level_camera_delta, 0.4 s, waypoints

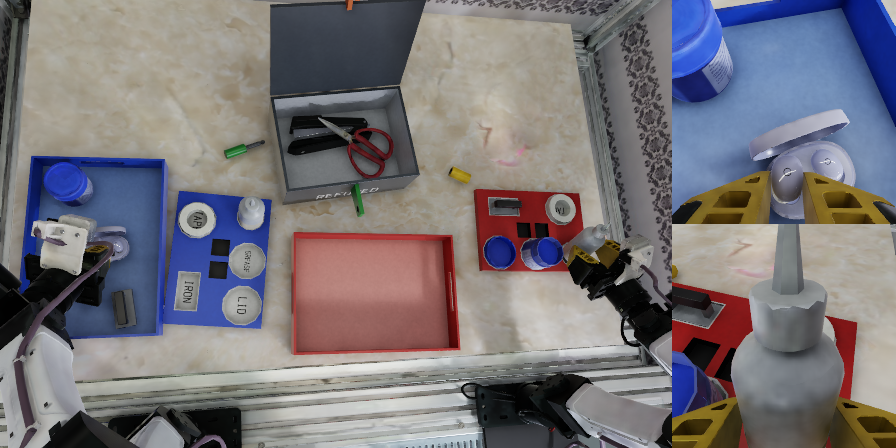R 628 797 153, -28 46 85, 95 0 31, 41. L -234 807 126, 18 71 68, 98 -5 -21, 14. Camera 860, 18 96 22, 98 -19 0

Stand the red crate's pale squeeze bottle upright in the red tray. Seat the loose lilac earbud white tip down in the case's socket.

R502504502499501499459 L501500500501501499486
